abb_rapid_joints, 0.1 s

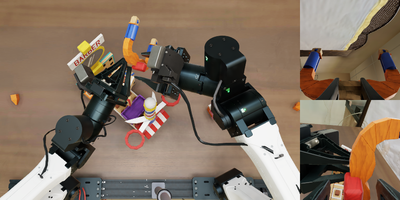R joints 26 69 73 -26 -40 -29, 270 6 376, 36 89 -29, 93 -29 24, 52. L joints -37 55 27 46 -5 -102, 283 50 357, 81 -51 30, -12 36 93, 24. Camera 32 -2 896, 29 -1 -96, 0 -100 1
T_ROB_R: MoveAbsJ [25.9,68.9,72.9,-25.8,-40.3,-28.8], vmax, fine, tool0;
T_ROB_R: g_MoveTo 52.4;
T_ROB_L: MoveAbsJ [-37.1,55.1,27.0,45.6,-4.7,-102.3], vmax, fine, tool0;
T_ROB_L: g_MoveTo 23.9;

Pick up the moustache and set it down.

T_ROB_R: MoveAbsJ [26.0,69.1,72.2,-25.0,-40.1,-28.5], vmax, fine, tool0;
T_ROB_R: g_MoveTo 52.0;
T_ROB_L: g_MoveTo 8.0;
